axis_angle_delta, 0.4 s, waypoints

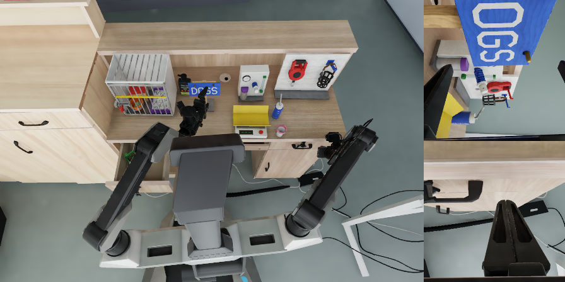R 336 -585 -41, 71 -7 -70, -9 -100 0, 0. L 535 -43 173, 90 -43 -6, 6 -1 100, 101. Camera -109 -16 997, 46 -3 -89, -10 -100 -2

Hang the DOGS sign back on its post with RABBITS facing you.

left position: 4.1 -1.7 -0.1; rotation: -0.33 -0.81 0.49 0.4; gripper: 10.2
